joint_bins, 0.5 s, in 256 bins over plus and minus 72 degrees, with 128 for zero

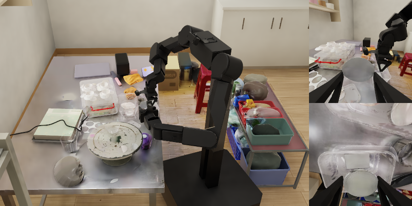R joints -23 52 70 -122 -62 -69 63, 247 -256 68, 4 -2 -100, -6 -100 1, 56. L joints 27 -24 -42 82 33 -57 3, 366 -23 212, -1 -100 2, -100 1 0, 51. Camera 835 1418 1278, -29 -77 -56, -94 35 0

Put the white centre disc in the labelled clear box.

136 124 125 140 125 138 117 132 128 128 128 128 128 128 128 117
